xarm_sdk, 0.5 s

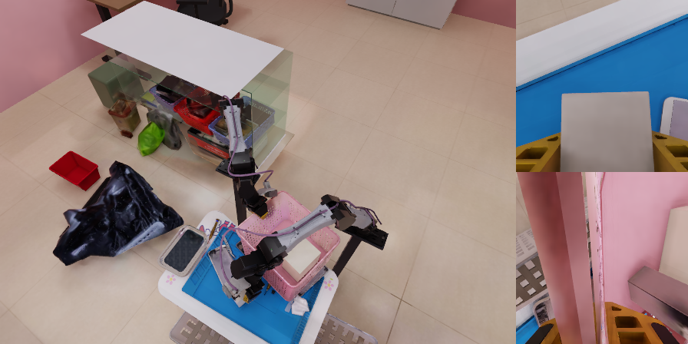R 210 -57 123, 18 61 -77, 25 73 64, 2. L 488 14 88, 47 -20 -86, -36 -93 2, 45. Camera 719 213 1182, -52 -30 -80, -49 87 0
right.set_servo_cartesian([210.2, -57.2, 123.4, 140.3, -1.1, 162.1])
right.set_gripper_position(20)
left.set_servo_cartesian([488.1, 14.2, 87.9, 178.7, -30.6, -20.3])
left.set_gripper_position(407)

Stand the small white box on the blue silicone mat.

right.set_gripper_position(0)
left.set_servo_cartesian([498.5, 15.0, 94.8, 180.2, -33.5, -19.7])
left.set_gripper_position(354)
